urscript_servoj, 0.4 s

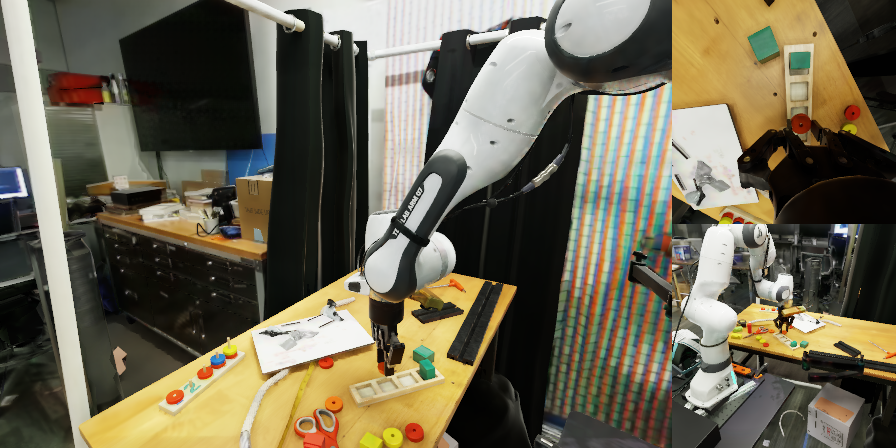R joints -8 21 5 -134 -2 154 -63, 514 -23 61, -1 1 -100, -88 48 1, 36. Camera 118 473 539, 72 -65 -24, -68 -73 -3
servoj([-0.1431, 0.3686, 0.0861, -2.3304, -0.0301, 2.6869, -1.1040])
rq_move(144)

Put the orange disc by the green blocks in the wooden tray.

servoj([-0.1403, 0.3693, 0.0855, -2.3538, -0.0676, 2.7190, -1.1424])
rq_move(253)
